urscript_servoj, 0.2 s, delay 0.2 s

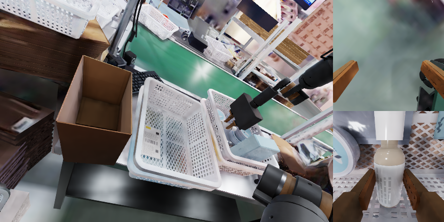R joints 102 65 21 101 27 46 40, 364 -765 152, 4 -5 -100, -79 61 -7, 29. L joints -83 -90 106 -103 18 47 -21, 270 410 -401, 21 -1 -98, 0 -100 1, 72. Base. Head -49 54. Camera 330 -29 509, 33 -73 -60, -58 -66 48
servoj([1.7808, 1.1415, 0.3752, 1.7615, 0.4688, 0.7971, 0.6913]) # right
rq_move(154) # right
servoj([-1.4570, -1.5765, 1.8453, -1.8046, 0.3182, 0.8185, -0.3625]) # left
rq_move(0) # left
set_base([0.000, 0.000, 0.0000])
set_head([-0.8496, 0.9500])

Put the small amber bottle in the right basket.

servoj([1.7309, 1.0432, 0.4411, 1.7756, 0.4982, 0.6757, 0.6652]) # right
rq_move(177) # right
set_base([0.000, 0.000, 0.0001])
set_head([-0.8478, 0.9491])
